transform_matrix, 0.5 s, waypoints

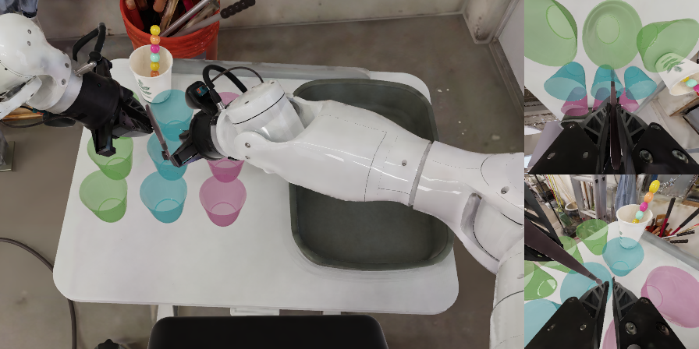R 521 114 72, 43 51 -74, 71 -70 -7, 3. L 498 158 139, 19 -57 -80, 98 14 13, 12. Camera -3 8 858, 50 -2 -87, 0 -100 3
right matrix: 0.553 0.712 0.432 0.521 0.498 -0.698 0.514 0.114 0.668 -0.070 -0.741 0.072; gripper: 0.003
left matrix: -0.040 0.981 0.189 0.498 0.808 0.143 -0.571 0.158 -0.587 0.130 -0.799 0.139; gripper: 0.012

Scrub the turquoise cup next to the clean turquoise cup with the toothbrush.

right matrix: 0.554 0.713 0.430 0.521 0.496 -0.697 0.517 0.115 0.668 -0.073 -0.740 0.072; gripper: 0.000
left matrix: -0.104 0.990 0.098 0.488 0.706 0.143 -0.693 0.144 -0.700 -0.003 -0.714 0.136; gripper: 0.000
